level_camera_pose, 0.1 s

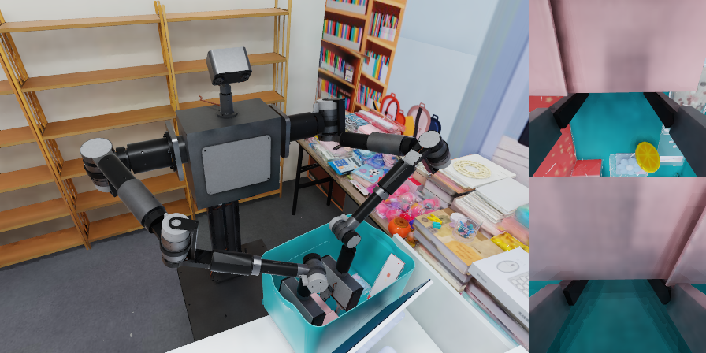R 86 954 544, -14 99 -9, 54 0 -84, 55. L 210 951 625, -14 99 -8, -54 -1 84, 62. Base. Camera 997, 0 56 83, 100 0 0
R522738386486599491554500416055 L552738406486599492446499584062 B500500500

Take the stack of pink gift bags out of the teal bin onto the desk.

R522736386486599491554500416054 L552736407486599492446499584062
